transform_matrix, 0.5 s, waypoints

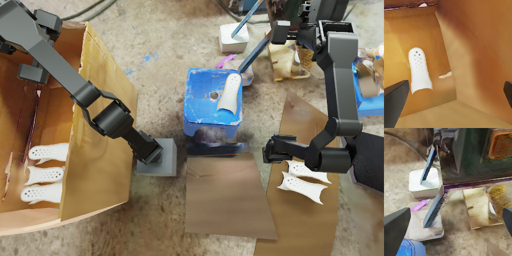R 356 -254 278, 75 -4 -66, -6 -100 0, 85. L 248 500 311, 31 38 -87, 94 -23 24, 86. Camera -129 65 844, 28 2 -96, 1 -100 -2
right matrix: 0.661 -0.058 0.748 0.356 -0.040 -0.998 -0.042 -0.254 0.749 -0.002 -0.662 0.278; gripper: 0.085
left matrix: 0.112 0.944 0.312 0.248 0.894 -0.233 0.383 0.500 0.434 0.236 -0.869 0.311; gripper: 0.086

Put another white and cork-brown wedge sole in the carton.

right matrix: 0.656 -0.160 0.738 0.351 -0.108 -0.987 -0.118 -0.291 0.747 -0.003 -0.664 0.279
left matrix: 0.369 0.741 0.561 0.272 0.680 -0.627 0.381 0.365 0.634 0.241 -0.735 0.389
